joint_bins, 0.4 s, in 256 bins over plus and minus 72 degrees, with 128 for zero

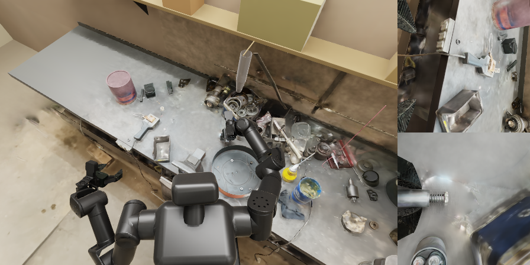R joints -61 -27 50 -60 -104 64 -54, 587 -206 24, 30 0 -95, 0 -100 1, 29. L joints 18 20 46 -132 -4 56 -69, 375 447 145, 76 -29 -58, -35 -94 1, 95. Camera -146 -30 1287, 53 0 -85, -3 -100 -3

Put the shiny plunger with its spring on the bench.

128 128 129 129 130 127 130 0 128 128 128 128 128 128 128 255
